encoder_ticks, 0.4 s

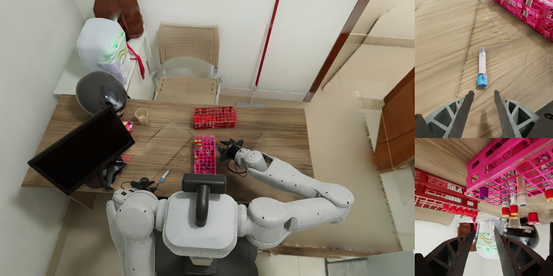R joints -37 -21 7 -126 -113 -17 15, 419 -51 156, 62 60 -51, -71 70 -4, 29. L joints 140 -93 -123 -135 17 26 -62, 231 252 47, 61 -32 -72, -47 -88 0, 31. Camera -170 -21 1263, 49 2 -87, 7 -100 1
1630,1811,2125,613,762,1855,2215,29,3636,994,648,515,2237,2342,1341,31

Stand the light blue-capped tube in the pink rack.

1632,1812,2126,612,762,1854,2215,29,3613,996,679,540,2259,2343,1360,30
